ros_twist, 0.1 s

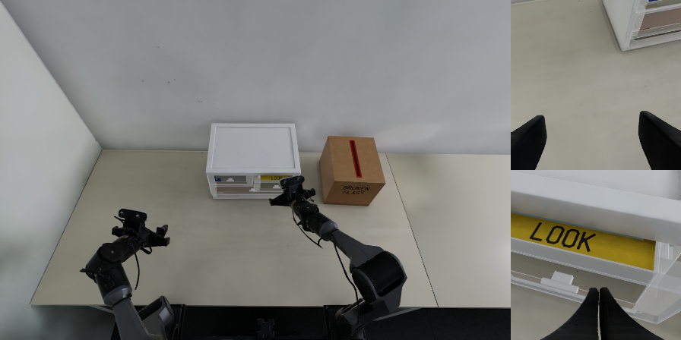R 416 -112 184, 78 22 -59, 27 -96 -1, 0. L 231 318 260, 69 -14 -72, -19 -98 0, 69. Camera -100 12 1055, 57 -1 -82, 1 -100 2

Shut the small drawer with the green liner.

right_twist: {linear: {x: 0.050, y: 0.000, z: -0.005}, angular: {x: 0.00, y: 0.00, z: 0.00}}
right_gripper: {position: 0.000}
left_twist: {linear: {x: 0.000, y: 0.000, z: 0.000}, angular: {x: 0.00, y: 0.00, z: 0.00}}
left_gripper: {position: 0.070}
